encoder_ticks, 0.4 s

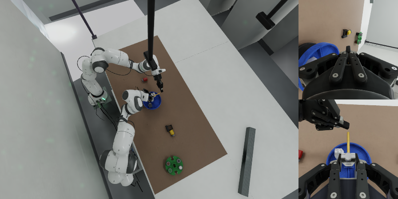R joints 3 2 49 -116 -47 134 79, 474 46 251, 63 1 -77, 3 -100 1, 31. L joints 11 19 -33 -105 -62 118 19, 590 57 214, -8 -89 -45, 5 -46 89, 0. Camera 273 -331 1453, 13 28 -95, 91 -42 0
2079,2069,2604,730,1515,3568,2945,31,2171,2269,1676,855,1347,3394,2259,0

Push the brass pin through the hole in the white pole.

2080,2071,2605,729,1513,3568,2949,0,2180,2231,1670,809,1323,3395,2276,0
